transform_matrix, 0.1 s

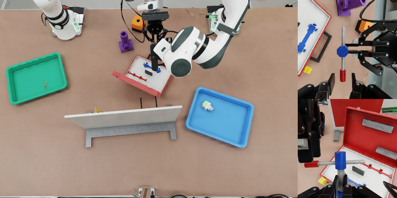R 250 62 186, 70 5 -71, 6 -100 -1, 13. L 290 119 220, -71 -5 -70, -70 -6 71, 36. Camera 850 35 1043, -33 -1 -94, 0 100 -1
right matrix: 0.710 0.062 0.702 0.250 0.034 -0.998 0.054 0.062 0.704 -0.015 -0.710 0.186; gripper: 0.013
left matrix: 0.081 -0.700 -0.709 0.290 -0.997 -0.062 -0.052 0.119 -0.008 0.711 -0.703 0.220; gripper: 0.036

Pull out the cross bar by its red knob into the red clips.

right matrix: 0.709 0.062 0.702 0.250 0.034 -0.998 0.054 0.062 0.704 -0.014 -0.710 0.186; gripper: 0.000
left matrix: 0.074 -0.699 -0.711 0.290 -0.997 -0.059 -0.047 0.118 -0.009 0.713 -0.702 0.221
